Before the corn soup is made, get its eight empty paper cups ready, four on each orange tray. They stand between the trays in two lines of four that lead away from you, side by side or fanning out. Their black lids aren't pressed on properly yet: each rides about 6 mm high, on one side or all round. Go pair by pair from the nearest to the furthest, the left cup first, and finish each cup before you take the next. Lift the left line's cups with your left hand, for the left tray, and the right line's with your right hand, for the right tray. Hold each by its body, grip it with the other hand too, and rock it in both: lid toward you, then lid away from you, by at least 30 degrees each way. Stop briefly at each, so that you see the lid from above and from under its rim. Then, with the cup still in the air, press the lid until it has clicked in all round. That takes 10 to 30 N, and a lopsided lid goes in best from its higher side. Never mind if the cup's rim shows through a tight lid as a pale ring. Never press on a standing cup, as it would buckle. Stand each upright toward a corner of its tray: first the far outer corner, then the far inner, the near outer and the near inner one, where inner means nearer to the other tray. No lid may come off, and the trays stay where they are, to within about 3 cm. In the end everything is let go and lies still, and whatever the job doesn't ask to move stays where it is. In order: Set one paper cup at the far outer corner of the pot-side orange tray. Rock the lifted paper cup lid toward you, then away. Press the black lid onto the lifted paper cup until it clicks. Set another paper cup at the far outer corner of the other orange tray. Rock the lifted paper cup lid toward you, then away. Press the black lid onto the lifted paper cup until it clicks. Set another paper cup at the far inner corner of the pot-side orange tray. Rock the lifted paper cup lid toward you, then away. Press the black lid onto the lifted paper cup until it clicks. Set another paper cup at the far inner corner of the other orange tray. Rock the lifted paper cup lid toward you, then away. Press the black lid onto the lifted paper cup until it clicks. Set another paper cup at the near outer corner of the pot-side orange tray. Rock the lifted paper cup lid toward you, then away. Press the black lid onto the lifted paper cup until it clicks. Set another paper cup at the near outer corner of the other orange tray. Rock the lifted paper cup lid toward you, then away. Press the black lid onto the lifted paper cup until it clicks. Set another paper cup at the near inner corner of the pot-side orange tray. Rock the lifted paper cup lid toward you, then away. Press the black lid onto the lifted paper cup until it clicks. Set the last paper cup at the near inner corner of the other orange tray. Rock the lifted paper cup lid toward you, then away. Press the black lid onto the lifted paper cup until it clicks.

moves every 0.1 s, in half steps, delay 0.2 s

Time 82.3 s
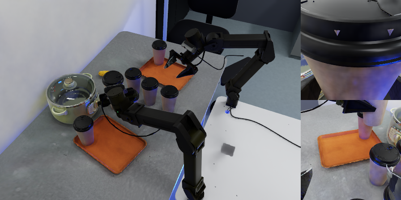C546 R526710497424540448445504584087 L457716475467529590594498535071

R523522523501516513500 L429602479487450494490
R523522523501518513500 L443612480487450494490
R523524523499518512500 L455616484487450494490
R521524522499514512500 L465616484487450494490
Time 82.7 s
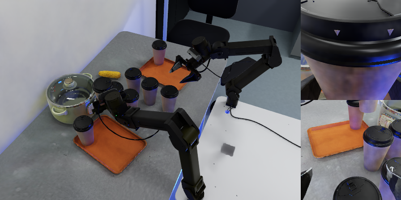C546 R531719500419539455453503588087 L448724475452529582586497551071

R519524522499512512500 L468614481487450494490
R518526519501506513500 L473614478487462494490
R516526517501502513500 L473616476486474496490
R515526512501498513500 L476616475486480496490
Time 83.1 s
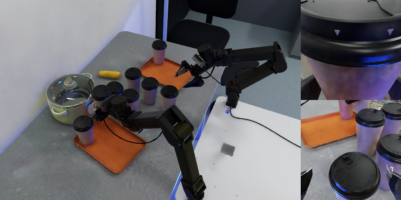C546 R536729504416539463461503592087 L445738477437530572574496567071

R514522510500496515500 L480614474486482496490
R507504506501498513500 L485586471486482496490
R503502503503496513500 L488566470486484496490
R501506502503498513500 L488554470486484498490
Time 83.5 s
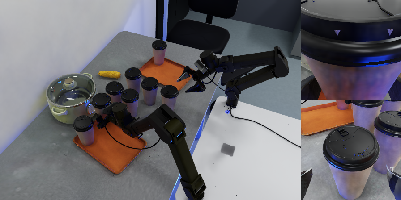C546 R540740507415539464463504593087 L443752478435530570572495569071

R501510502501498513500 L489560470485484496490
R497492503503498513500 L490558468483484495490
R493486502503496513500 L490554468483484495490
R494490500503496513500 L490552468483484495490
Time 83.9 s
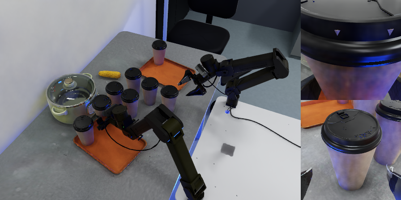C546 R542746508415539464463504593087 L443754478435529570572495569071

R494494498501498513500 L491552466483484495490
R494488500501498513500 L492552469485484496490
R493486502501498513500 L492552469485484496490
R494488500501498511500 L490552468483484495490
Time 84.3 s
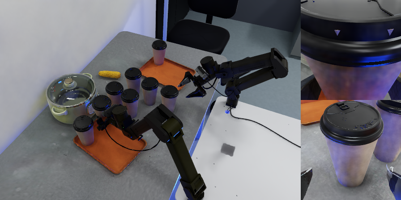C546 R542750508415538464462504592087 L443755478435529570572495569071

R494490500503498511500 L490552468483484495490
R492484500503498511500 L492552469483484495490
R491478502503498511500 L492550469483484495490
R491474502501498511500 L491548466483484495490
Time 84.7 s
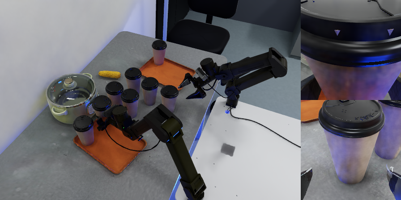C546 R542752508415538464462504592087 L443755478435529570572495569071

R491474502501498511500 L490548468483484495490
R492474500501498511500 L493540473486488496490
R492472500503498513500 L495524482492492498490
R494480500502498509500 L496510491496494499490
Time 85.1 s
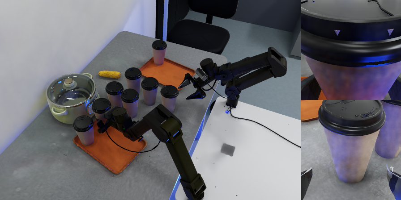C546 R542752508415538463462504592087 L442759476432533566569497572071

R496488499 L497504495
R498494499 L499504498
hold
hold
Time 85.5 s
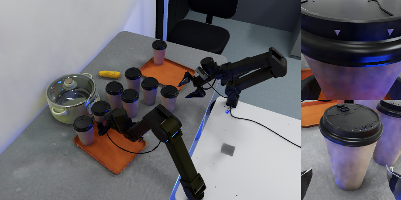C546 R541749508414534463461501592087 L442761474431535563567499574071

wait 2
R483516493 L500500500500500500519
R466530487 L500500500500500500519
R456538486 L500500500500500500516
R451534489501506504500
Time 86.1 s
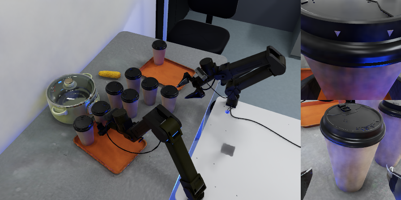C546 R540751507415535462459501591087 L442761474431535563567499574079

R451534489501506504500 L520490481
R451532489501504504500 L539480463
R455524490 L550468454
R459518491 L551464456
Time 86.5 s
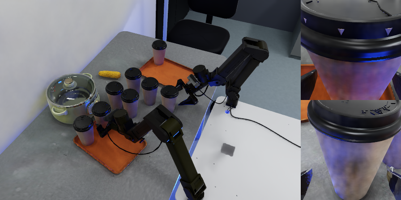C546 R531760503415536462460502591087 L444761472431536562567499574088

R471512492 L548454468502514501500
R480508497 L547442480502528501500
R488504499 L552438493500538500500
R494506500 L556446499498538499500
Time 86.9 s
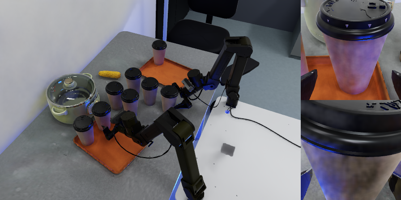C546 R524763501414534462460501591087 L453753464433535566570499572088

R499506502499504498460 L561450504498540499500
R501506502499504498460 L561448504498540499500
R501506502501504498460 L562448507498540499500
R501506502501502498460 L560444508498538499500
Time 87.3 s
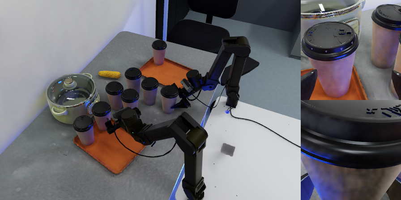C546 R523763501414534462460501592073 L462742464449534579584499554088

R501492502501502498460 L561444506498538499500
R503478503501502498460 L561444504498540499500
R499442498501488498490 L561446504499540498500
R494416492501476498490 L563446505499540498500
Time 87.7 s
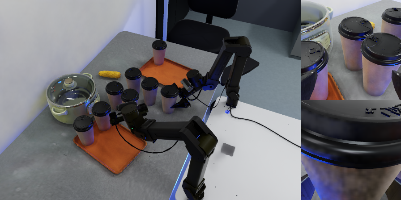C546 R523760501413533463461500592071 L473729466471534590595499531088

R488408476499466496490 L563444503498540499500
R485418463500462492490 L563444503498540499500
R478424452500462492490 L564444501500540500500
R472424449500462494490 L566444501501540498500
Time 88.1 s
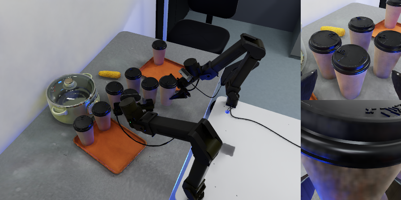C546 R519742498420533449446500584071 L483719467493535594600499508088

R469426446499462496490 L566442501501540498500
R467426445501462496490 L566442501499540498500
R465424445501462496490 L566446499499540498500
R467424445501462496490 L566446499499540498500
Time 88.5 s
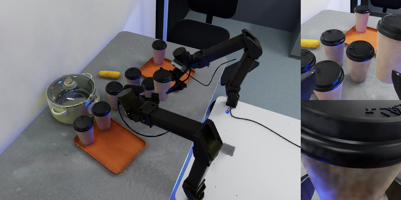C546 R512727491432533435431501572071 L492709468512534593599499488088

R485458465499476496490 L546468498499526498500
R502492484499488496490 L526490495499512498500
R505508495 L512500495
R503502497 L507498496
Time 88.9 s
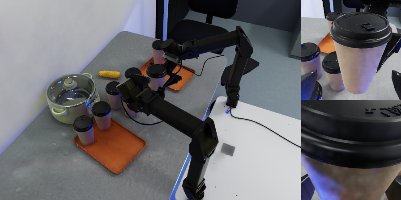C546 R507715483445534424419501559071 L500701469529535589595499469088

L507498498
L507496498
L505496497
L505496497
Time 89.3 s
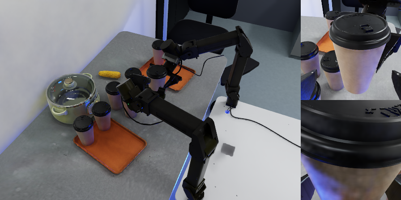C546 R507716483446534423418502558071 L501701469530535589595498469088

L502496499
hold
hold
hold
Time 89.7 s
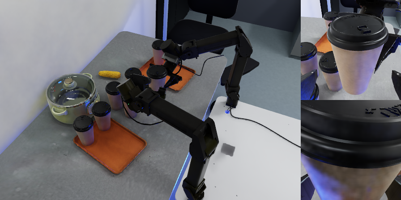C546 R507716483446534423418502558071 L501700468531535589595498468088

L512510524
L524518548
L524524563
L513522558
L505520543
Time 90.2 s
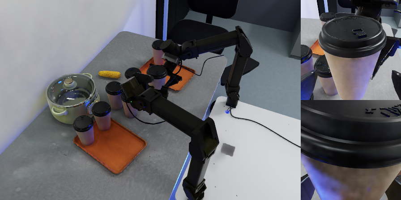C546 R507716483446534423418502558071 L505702474532534588594498466088

L503516536
L502514532
L501512525
L501510519
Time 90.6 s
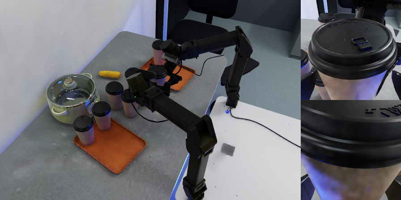C546 R507716483446534423418502557071 L508706482532535588594498467088

L499510518
L496510514
L496508507
L497504503500498500460
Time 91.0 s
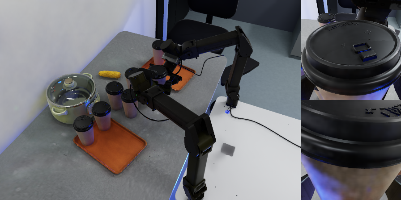C546 R507716483447534423418502557071 L509707485532535588594498467088

L495504503500498500460
L498502501500498500460
L498502501500498500460
L498502501500498500460
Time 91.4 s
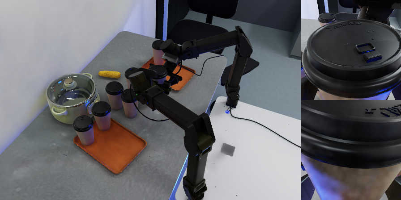C546 R507716483447534423418502557071 L508707485531535589595498467079

R498500501506502510490 L499502502504498509490
R495498503509502519490 L500502500508498517490
R491496504516502531490 L502500501514500531490
R488494505521502539490 L500498500521500539490
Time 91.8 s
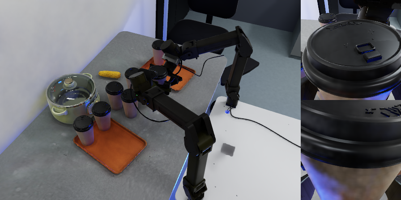C546 R507717483446534423418499557071 L509707485530534589595501467078

R488492505521502543490 L502498499521500543490
R488492505523500546490 L502498499521498543490
R488490505523500546490 L502498501521498543490
R490490506523502546490 L502498501521500543490
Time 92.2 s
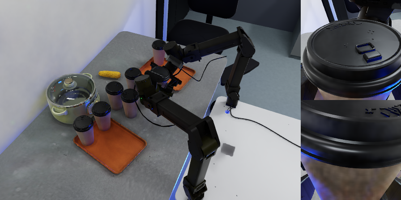C546 R506717483438529427422472555071 L510708485522529593591528469078

R491490504519502538490 L500498500519500538490
R493488502516502533490 L500498500516500531490
R496492501509500519490 L500498500509498519490
R498492499504500509490 L500498500504498509490
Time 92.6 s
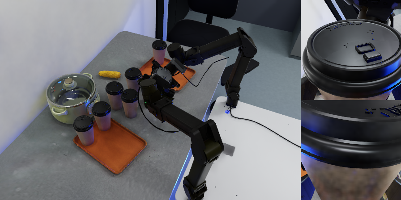C546 R504716484432522430431448551071 L510708484517522596582552474078

R501494498
hold
hold
hold
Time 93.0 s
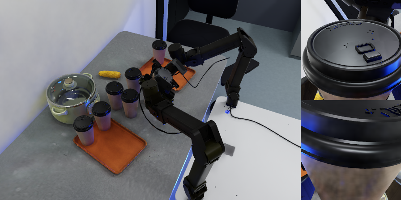C546 R504716484431521430433445550071 L510708484516521596579555475078

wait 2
R501500498495500488490 L498500501493500488490
R503502497488500476490 L496498501486500474490
R505504495481500464490 L495500503481500462490
R508508494479500457490 L496504501479498457490
R510506494477500456490 L495502503477498454490
R510506494477500456490 L495502503477498454490
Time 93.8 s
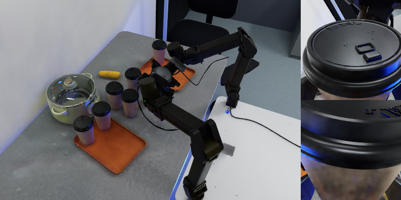C546 R505715484434526429426458553071 L510707485519526595586542471078

R510506494477500456490 L495504503477498454490
R510504494477500456490 L495504503477498454490
R510502494477500456490 L493504502475498454490
R508502494477500454490 L493504502475498454490
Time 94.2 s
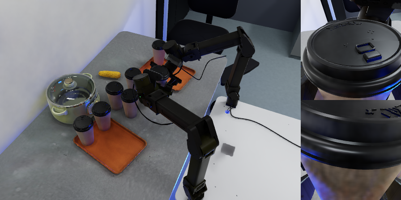C546 R506716483441532426419486557071 L509707485527532591593514467078

R510502494477498454490 L496504501475498454490
R510502494477498456490 L496506501475498454490
R510502494477500456490 L498508501477498454490
R510500494477500456490 L498508501477498454490
